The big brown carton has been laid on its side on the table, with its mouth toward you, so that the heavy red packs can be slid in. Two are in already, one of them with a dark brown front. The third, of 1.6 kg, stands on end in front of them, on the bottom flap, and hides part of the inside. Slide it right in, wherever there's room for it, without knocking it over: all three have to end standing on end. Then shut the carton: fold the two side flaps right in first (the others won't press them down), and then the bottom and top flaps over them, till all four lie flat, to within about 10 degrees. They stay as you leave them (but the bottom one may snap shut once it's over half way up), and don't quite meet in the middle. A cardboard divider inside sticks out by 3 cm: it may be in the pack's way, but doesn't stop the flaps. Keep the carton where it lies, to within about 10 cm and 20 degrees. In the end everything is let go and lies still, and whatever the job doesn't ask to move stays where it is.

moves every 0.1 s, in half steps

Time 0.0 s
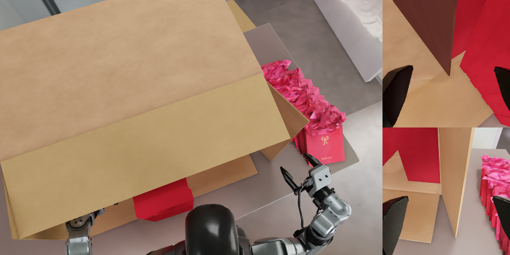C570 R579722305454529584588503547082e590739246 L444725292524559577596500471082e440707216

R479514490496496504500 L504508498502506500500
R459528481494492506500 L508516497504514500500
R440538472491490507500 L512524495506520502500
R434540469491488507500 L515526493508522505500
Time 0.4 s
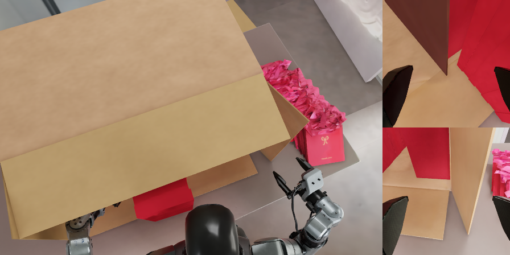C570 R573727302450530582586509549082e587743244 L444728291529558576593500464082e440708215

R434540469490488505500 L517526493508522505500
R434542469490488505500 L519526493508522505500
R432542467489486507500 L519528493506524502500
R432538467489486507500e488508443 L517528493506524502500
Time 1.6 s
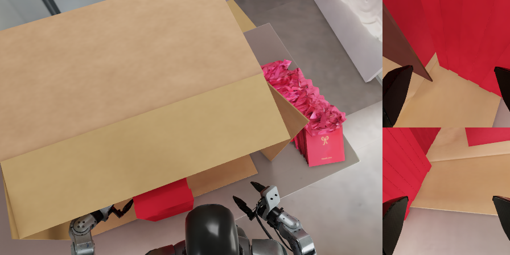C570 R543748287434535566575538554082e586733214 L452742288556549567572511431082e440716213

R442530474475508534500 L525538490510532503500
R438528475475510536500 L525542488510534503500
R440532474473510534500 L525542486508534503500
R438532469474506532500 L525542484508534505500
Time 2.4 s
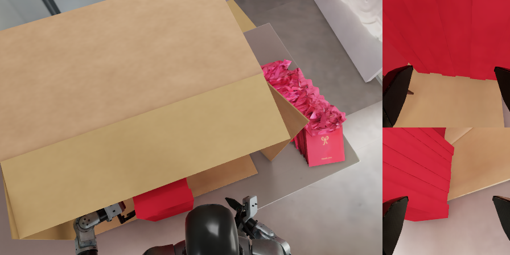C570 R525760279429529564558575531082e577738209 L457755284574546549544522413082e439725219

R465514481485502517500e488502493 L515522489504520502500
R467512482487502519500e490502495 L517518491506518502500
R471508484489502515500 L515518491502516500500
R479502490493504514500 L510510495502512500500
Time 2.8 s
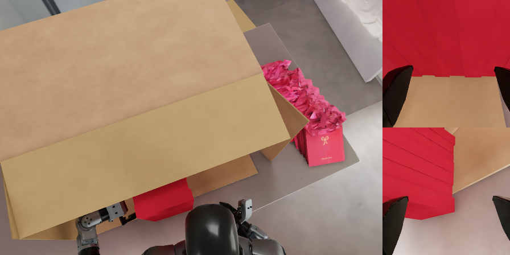C570 R521763277428529563553581524082e575739208 L459759283578545543535524410082e439728221

R481500491495502512500 L508508497502510500500
R483498491495500510500 L508506497502508500500
R483498491493500510500 L508506497502508500500
R483498491493500512500 L508506497502508500500e495494510
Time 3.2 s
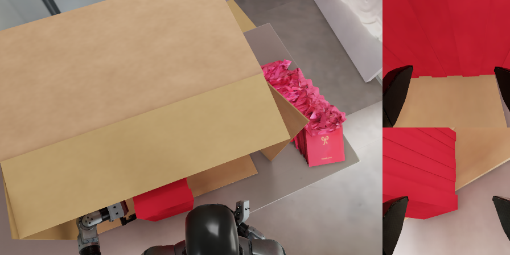C570 R519765276428528563550584521082e574740208 L459760282580545540532525409082e439729222

R481498491493502512500 L508506497504510500500e495492512
R481498491495502512500 L510502499504508500500
R484494493497500510500e500498500 L508498501504506498500
R490492495500500506500e506498502 L506496502
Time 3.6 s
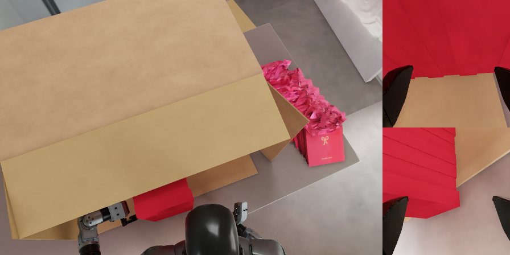C570 R517766275427527563548586518082e572740207 L460762281581545538529526408082e439728224

R492490497 L504494502
R494488498 L506494502
R494490498 L506494502
R494490498 L506494502
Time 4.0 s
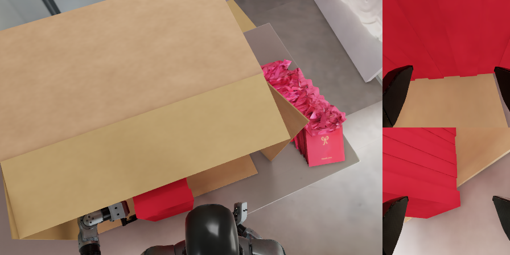C570 R517766275427527563547586518082e573740207 L460761282581545537528526408082e439728224

R494490498 L502496502
R496492498
R498494500
hold
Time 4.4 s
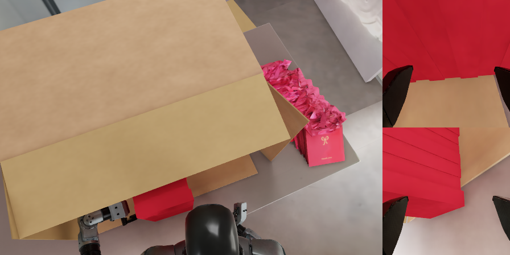C570 R516764274427526563546587518082e573740207 L461761282581545537528527408082e439728224

hold
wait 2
L512500505
R498500500 L524498508
R498498500 L543498513
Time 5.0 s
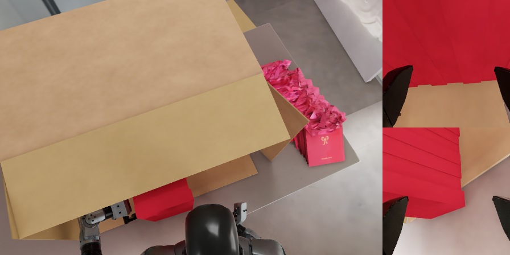C570 R516764275427526563546587518082e573740207 L463760283582544538528528408082e438728224

R498498502 L555500516
R498498502 L563502517498498502500
R496498500 L569504517
R496498500 L571506515498500500500
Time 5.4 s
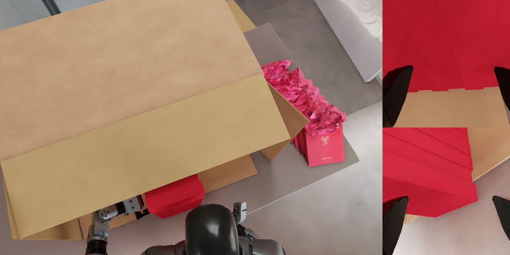C570 R516764275427526563546587518082e573740208 L473760287580545539530527408082e438726225

R496498500 L571506515500500500500
R498498502e509502509 L571506513
Re511502509 L571504513498500500500
R496496506 L565504511
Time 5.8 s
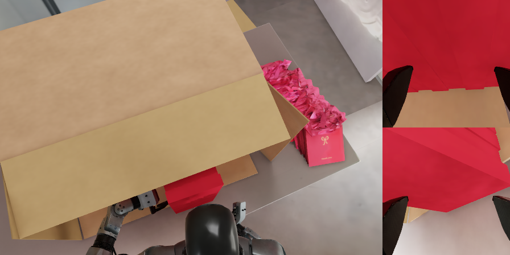C570 R515764275427526563546587518082e574740209 L484760291580545541531527409082e437727229

R495498508 L560504508498500500500
R491498515 L538504501
R488500521 L520504495
R486502529 L505502492
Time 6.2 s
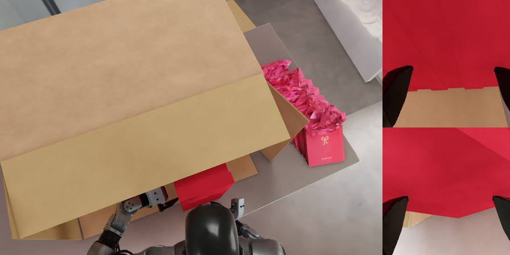C570 R513763278426525563546587519082e573743211 L489761292579545541532527409082e437728231

R486508531 L499500492
R494504530 L498498494
R496506530 L503498492
R496506528 L500496498
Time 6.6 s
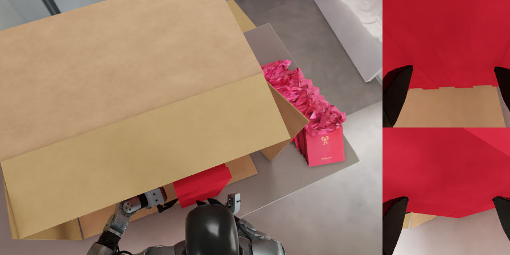C570 R511763282425525562545587518082e572747216 L488761292579545541532526409082e437728231

R496504530 L500496498
R500504528 L500496498
R502504522 L502496498
R504504522 L502496498
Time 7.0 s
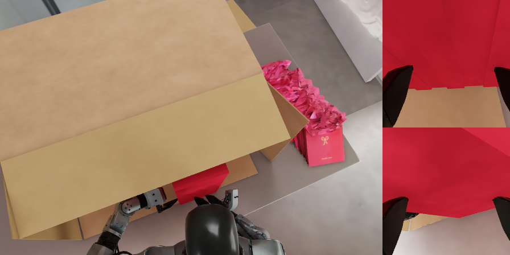C570 R510763284425526561545588518082e571750220 L488761291579545541532526409082e437728230

R504504522 L502498498
R504502526 L500498498
R504502528
R504502526
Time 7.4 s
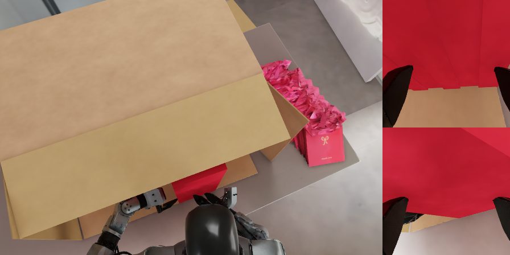C570 R509763286425525561544588518082e571751221 L488761291580545541532526409082e437728230

R507504521
R509504517
R509504515
R509502515
R509502515
R509502515
R509502515
R509502515
R509502515
R509502515
R509502515
R509502515
R509502515
R507502509 L491500511
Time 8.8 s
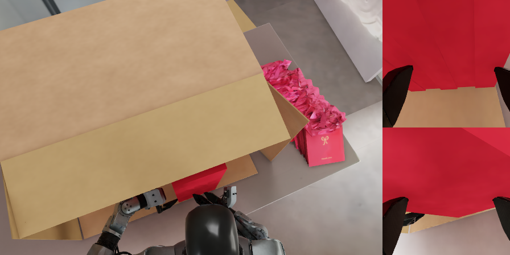C570 R508763287425526561544588518082e571751222 L488761291580545540531527409082e438729231

R504502502 L482500525
R504502498 L477500542
R504500496 L478504551
R504498500 L493508544
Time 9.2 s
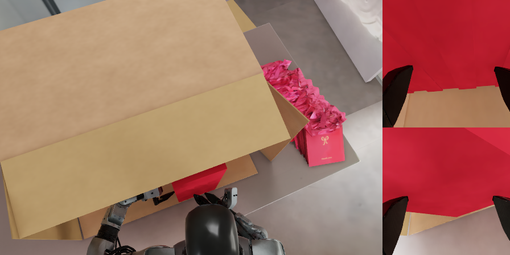C570 R509764286427526563545588517082e570750220 L485760299580544540530528409082e438731235

R506496504 L508510533494496500500
R508498507 L521508518
R507498509 L521506514
R507498517 L512506507
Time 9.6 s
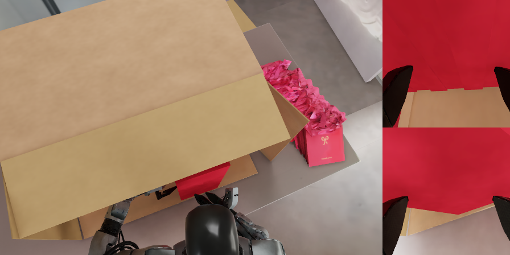C570 R510763287427526563545587517082e571750221 L487760302580544540531527409082e439733239

R507500521 L502504500
R504502528 L494502498
R501502538 L490500495
R498504552 L481492489500496498500
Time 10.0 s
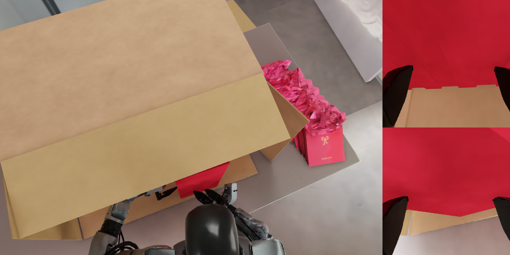C570 R509763290424525560544588519082e571752226 L487761301580545540531526409082e439733238

R496506560 L475486482500492494500
R498506560498506498500 L472474476503488490488
R500506552498506498500 L474468478507488488488
R505506542498508498500 L475466480507488488493
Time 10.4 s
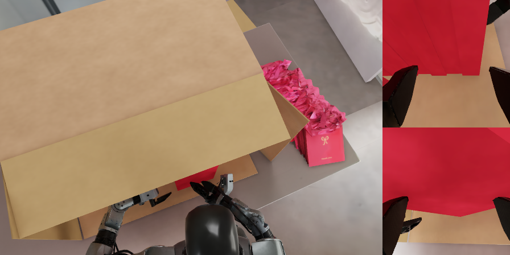C570 R506763297424525560544588519082e569755233 L482760295579542544538522410071e438729231

R507506539498508498500 L479466488509490491500
R508504531498508498500 L486474497506494494500
R510504531500508498500 L490478499506494496494
R510504529500508498500 L490484495502494496494
